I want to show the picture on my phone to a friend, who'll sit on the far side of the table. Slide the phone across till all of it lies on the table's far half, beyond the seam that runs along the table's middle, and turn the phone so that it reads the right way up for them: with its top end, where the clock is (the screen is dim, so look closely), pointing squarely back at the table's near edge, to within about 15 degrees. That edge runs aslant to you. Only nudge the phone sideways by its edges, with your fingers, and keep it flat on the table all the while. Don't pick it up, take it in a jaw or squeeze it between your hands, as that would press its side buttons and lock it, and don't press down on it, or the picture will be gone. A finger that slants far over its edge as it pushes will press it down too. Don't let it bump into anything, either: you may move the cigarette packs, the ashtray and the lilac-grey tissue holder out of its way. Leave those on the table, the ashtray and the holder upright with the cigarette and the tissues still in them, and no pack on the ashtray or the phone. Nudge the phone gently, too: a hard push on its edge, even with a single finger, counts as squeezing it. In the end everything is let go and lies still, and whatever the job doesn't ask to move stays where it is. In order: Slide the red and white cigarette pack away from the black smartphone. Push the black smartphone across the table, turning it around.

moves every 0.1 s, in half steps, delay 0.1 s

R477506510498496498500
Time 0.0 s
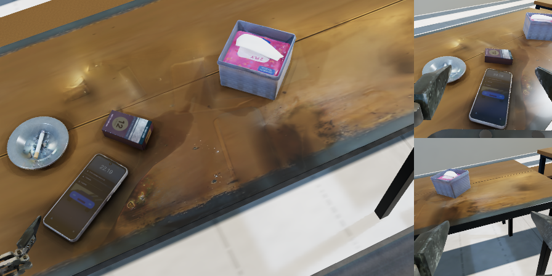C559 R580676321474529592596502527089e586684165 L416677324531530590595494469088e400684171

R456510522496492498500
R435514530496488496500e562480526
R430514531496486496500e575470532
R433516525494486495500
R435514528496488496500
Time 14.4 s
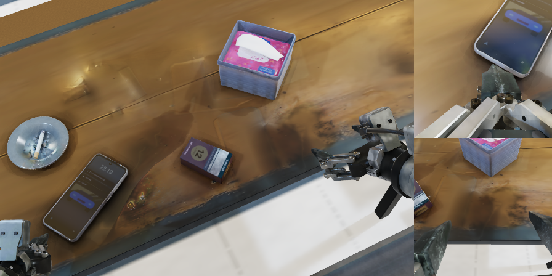C559 R544688359461565565586499552085e632624239 L416713324504576565600496500000e359649205

R558482484500514502500 Le483452524
R572478485502518500500 Le481438530
R545484489500512500500 L498504498
R535488490500508500500 L500506496
R535488492500508500500 Le490458521
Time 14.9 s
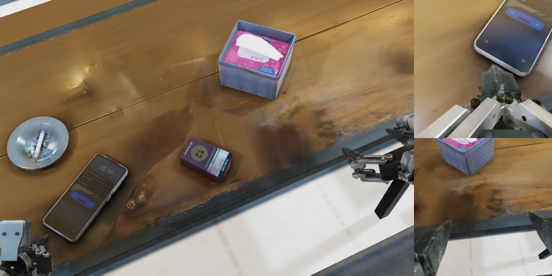C559 R556684356467564569591500542085e634623229 L416714324503576565600496500000e357642208

R537490492500508500500 Le487448527
R527492493500506500500
R523494492500506500500
R519494494
R517494496500504500500 Le494472517
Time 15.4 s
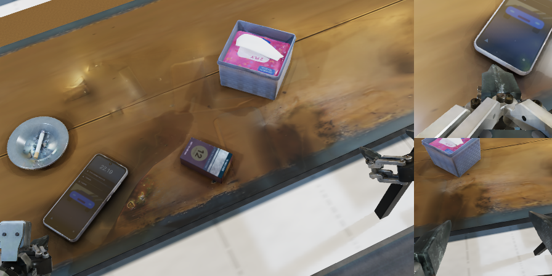C559 R563682354471564572593501537085e635623224 L416714324503576565600496500000e356637210

R515496495 Le494472516
R515496495500504500500
R515494495
R510496497
R504498498
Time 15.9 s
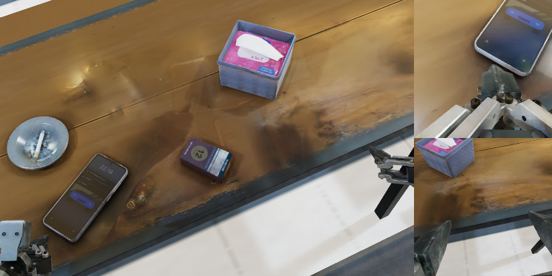C559 R566681353473563573594501534085e635622221 L416714324503576565600496500000e355634212

hold
hold
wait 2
L500506500
L500512500
L500512498
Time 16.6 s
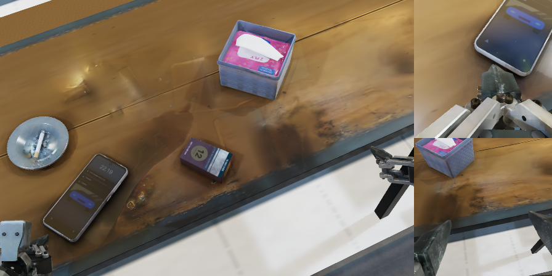C559 R566681353473563573594501534085e635622221 L416714324503576565600496500000e355634212

L500514498
L500514500
L500514498
L500510500
L500508500
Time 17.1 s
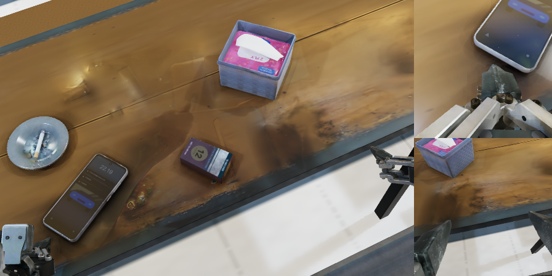C559 R566681353473563573594501534085e635622221 L416717324503576565600496500000e356638211

L500508500e499498506
L500508498e499496506
L498508500
L500508500
L500508500
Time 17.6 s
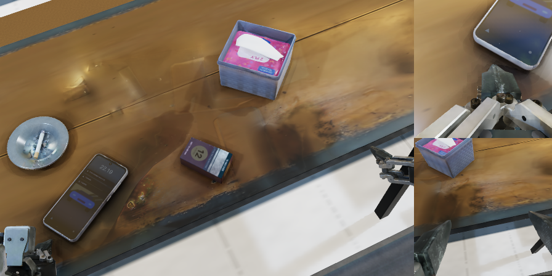C559 R566681353473563573594501534085e635622221 L416719324503576565600496500000e356639211

L500508500
L500508500
L500508498
L500510498e500500504
L500512498
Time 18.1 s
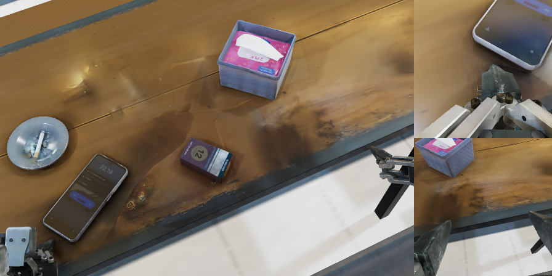C559 R566681353473563573594501534085e635622221 L416720325503576565600496500000e356640211

L500500500500500500500
L500500500
hold
hold
hold
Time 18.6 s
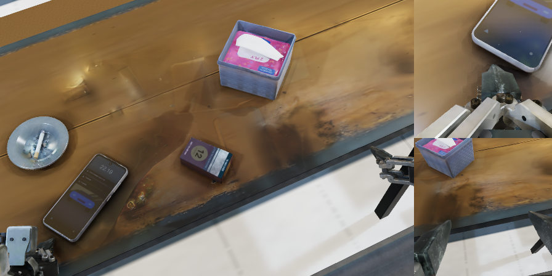C559 R566681353473563573594501534085e635622221 L416720325504575566600495500000e356641211

hold
L502500502
L506498505
L509498509
L511496513
L510496519
L510496521e506526517
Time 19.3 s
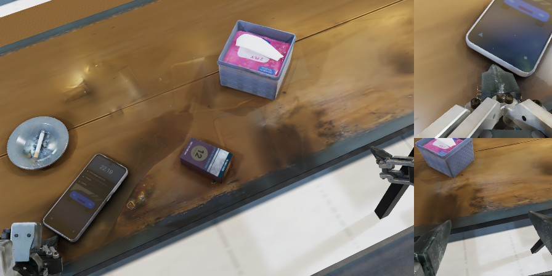C559 R566681353473563573594501534085e635622221 L418720327503576565600495500000e358647212

L515498528e509530525
L519498532
L526496541
L527496547
L527496547502502500500e517534552
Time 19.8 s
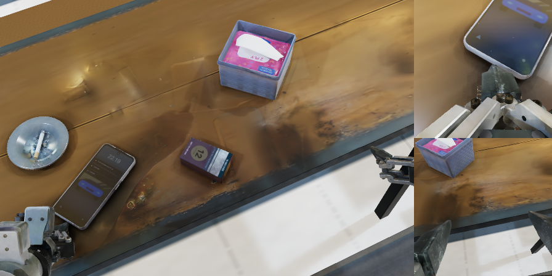C559 R566681353473563573594501534085e635622221 L423720334503576565600496500000e362658218

L524498543e509510553
L517498534
L515498528
L512498523e503496534
L510498519e497484534
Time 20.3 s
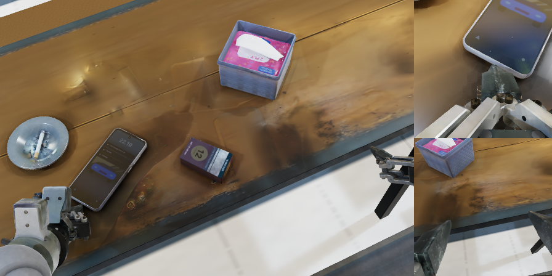C559 R566681353473563573594501534085e635622221 L428720342504576565600496499000e365664227

L506498517
L509498515
L505498511e498486522
L505498511e494478523
L505496513
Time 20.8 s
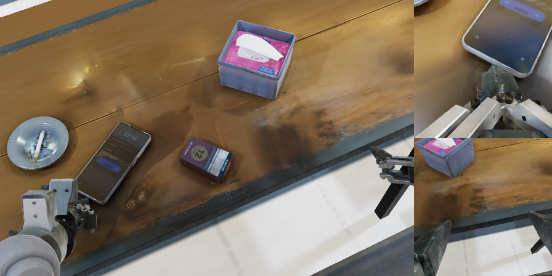C559 R566681353473563573594501534085e635622221 L430720346504576565600496499000e365662232

L507498513
L503498506
Le497490508
Le495488508
hold
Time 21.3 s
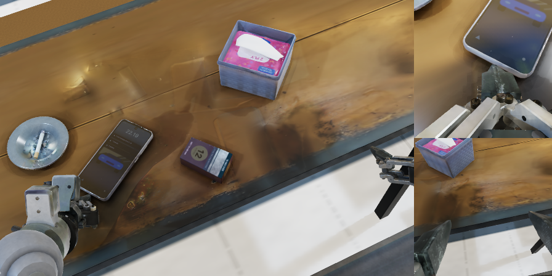C559 R566681353473563573594501534085e635622221 L431720347504576565600496499000e365660235

hold
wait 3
L501498506
L503498510
L508498521
L513500527e508498535
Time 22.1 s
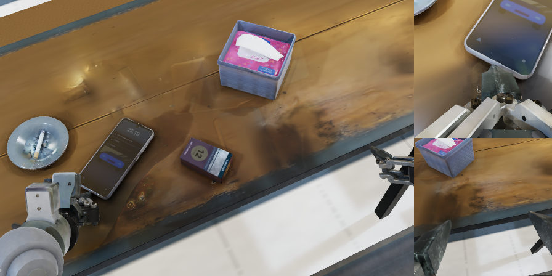C559 R566681353473563573594501534085e635622221 L431720349504575566600496499000e365660237

L520500538498502500500e513498548
L523500547
L527500553
L527500555
L525500555e524494559
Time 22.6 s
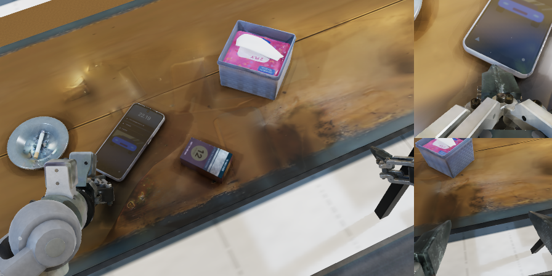C559 R566681353473563573594501534085e635622221 L438720359505576565600495498000e370663247

L523500553500500502500e520484558
L514498540
L511500525
L501494508
L496486496e485464509
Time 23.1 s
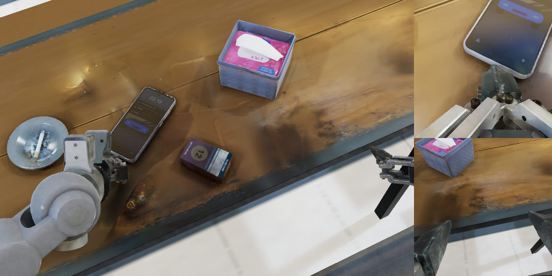C559 R566681353473563573594501534085e635622221 L442719368505576565600496498000e375662257

L499474492e481456510
L504466496
L532468505504500500500
L551472511506498501500
L563484514506496499500
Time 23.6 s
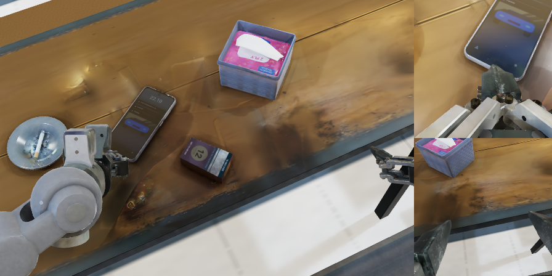C559 R566681353473563573594501534085e635622221 L445714368503575566600497499000e374658261

L553498513506496499500e530500539
L541506514e523494534
L527504511502498502500
L517500508
L512504505
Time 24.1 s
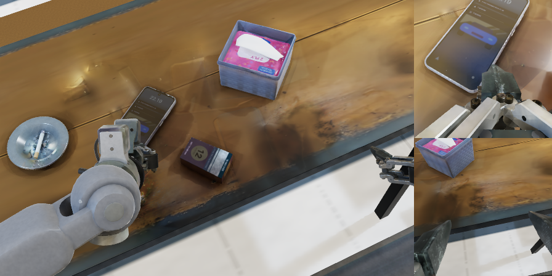C559 R566681353473563573594501534085e635622221 L456713371502573568600496501000e381660269

L511506507502498500500
L516506506
L514508503502498500500e509492515
L510508505e507490515
L508504503
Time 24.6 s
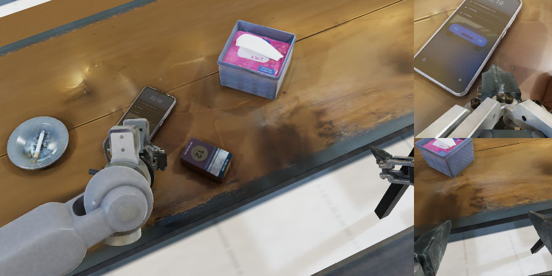C559 R566681353473563573594501534085e635622221 L460714372502572570600495502000e384660271

L504506502
L502510502
L500508502
L500506500
hold
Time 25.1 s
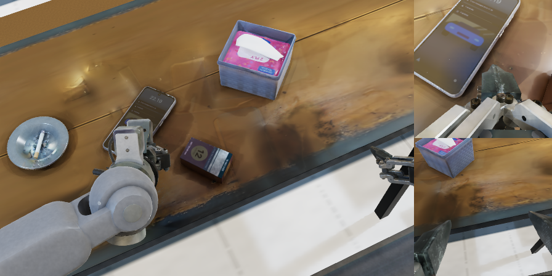C559 R566681353473563573594501534085e635622221 L461715373501572570600496503000e385660272

hold
hold
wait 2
L498508500
L498516500
L494522499
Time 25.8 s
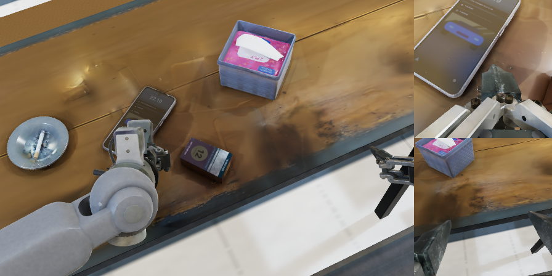C559 R566681353473563573594501534085e635622221 L461716373501572570600496502000e385660272

L490522501
L486516503
L481508506
L479502508
L477500508
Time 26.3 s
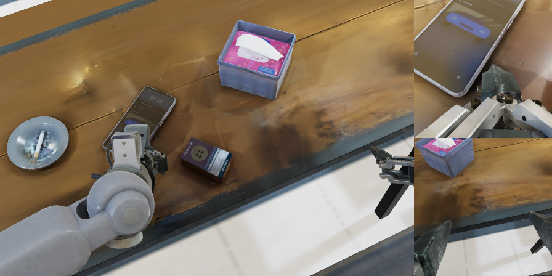C559 R566681353473563573594501534085e635622221 L458720373502572570600496502000e384661271

L469498511
L462498514
L449496523
L443496528
L440496534502498502500
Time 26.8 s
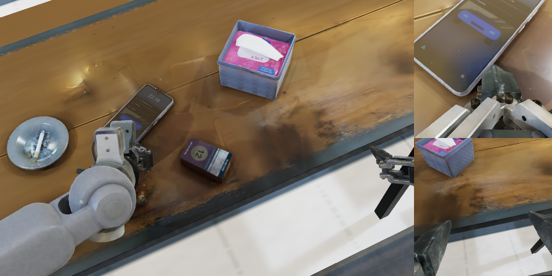C559 R566681353473563572594501534085e635622221 L451720376502572569600495502000e380658268

L438496538
L443496544
L443496548502500500500
L448496553
L448496553
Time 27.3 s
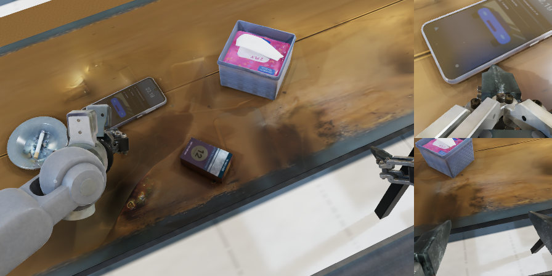C559 R566681353473563572594501534085e635622221 L439720386503571570600495501000e378655268

L456496558502498502500
L462496560
L468498561502498500500
L470498561504498500500
L476498562
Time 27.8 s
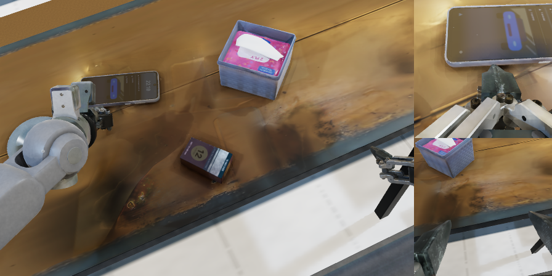C559 R566681353473563572594501534085e635622221 L431720400503570572600495501000e381654272

L479498564502500500500e528484537
L487496567504500500500e534484540
L487494567
L499496564504500502500
L505496565
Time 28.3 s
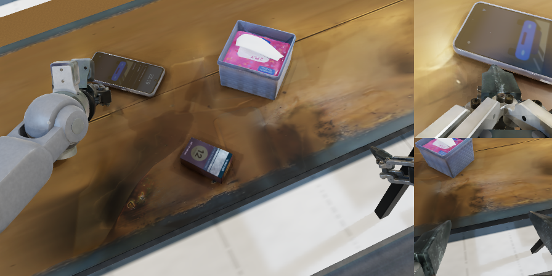C559 R566681353473563572594501534085e635622221 L429720416503568573600496500000e390652281

L510498563502500500500
L514496562504498500500
L514496558
L519498548504500500500
L512496535
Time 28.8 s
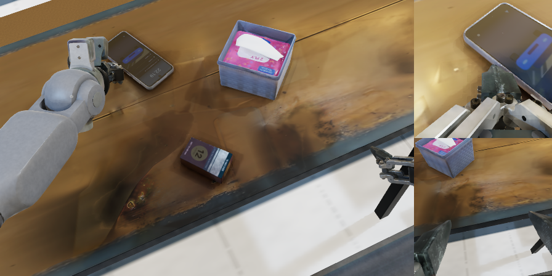C559 R566681353473563572594501534085e635622221 L435720431504566575600496499000e404651290

L505498527
L508496525
L514494522502500500500
L510496517
L507496515
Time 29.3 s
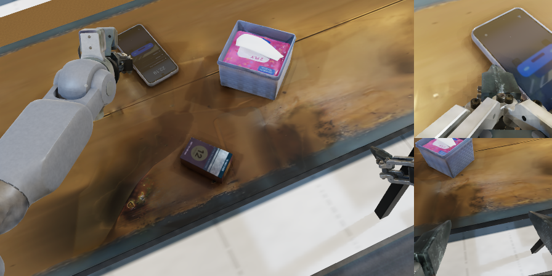C559 R566681353473563572594501534085e635622221 L439720437504565576600496498000e413651295

L505496511502500500500
L505494511
L507498511
L511496511
L507494509
